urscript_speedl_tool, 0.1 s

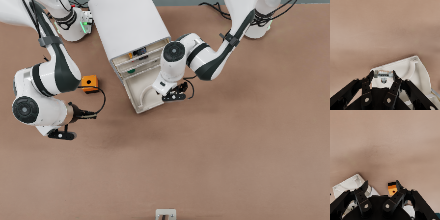R -364 847 286, 2 96 27, -100 0 9, 90. L 5 913 407, -4 100 3, -99 -3 -10, 65. Camera 1038, -2 94 34, 100 2 0

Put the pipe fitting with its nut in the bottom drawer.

speedl(in_tool([0.000, 0.000, 0.000, 0.00, 0.00, 0.00]), a=5) # right
rq_move(0) # right
speedl(in_tool([-0.078, 0.122, 0.014, 0.05, -0.01, -0.03]), a=5) # left
rq_move(186) # left
